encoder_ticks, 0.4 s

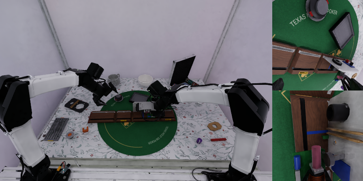R joints 46 109 78 -33 5 -50, 326 -84 74, 37 24 -90, 92 4 39, 19. L joints -27 102 81 -39 17 -64, 373 162 137, 30 -47 -83, 45 -70 55, 94. Camera -167 -1 655, 76 2 -65, 2 -100 0
2572,3293,2934,1677,2107,1479,19,1743,3214,2964,1603,2237,1325,94

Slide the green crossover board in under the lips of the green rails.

2570,3326,2902,1748,2081,1470,6,1743,3214,2964,1603,2237,1325,95
